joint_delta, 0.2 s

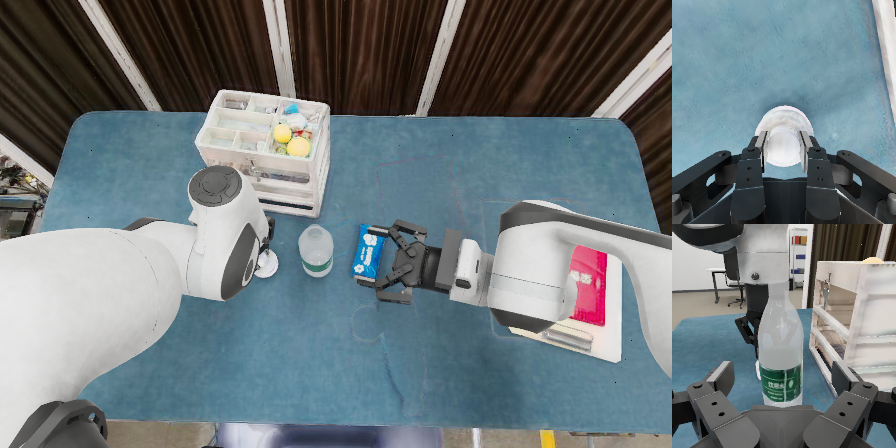R joints -56 33 55 -141 82 127 155, 464 -36 161, 19 96 -19, 98 -19 0, 85. L joints -19 16 9 -142 -6 158 -117, 472 176 55, 1 0 -100, 92 -39 0, 28. Camera 237 -5 864, 37 3 -93, 9 -100 0

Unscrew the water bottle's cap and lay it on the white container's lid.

R501500499500500500500499 L500500500500500499500476
